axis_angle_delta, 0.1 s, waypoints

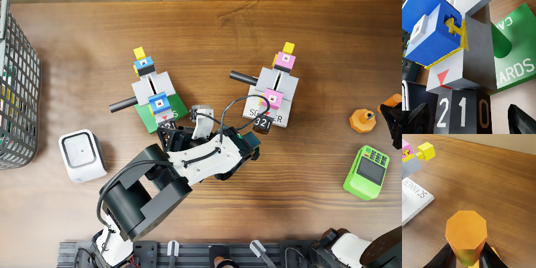R 321 -390 181, 80 33 -51, 38 -93 0, 20. L 296 115 99, 60 68 -42, 27 -67 -69, 66. Camera 30 32 906, 30 1 -95, 0 -100 -1

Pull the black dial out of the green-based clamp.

right position: 2.4 -2.0 -0.6; rotation: -0.52 0.84 -0.16 1.6; gripper: 0.4
left position: -0.1 0.4 0.0; rotation: 0.83 -0.15 -0.53 2.1; gripper: 6.6
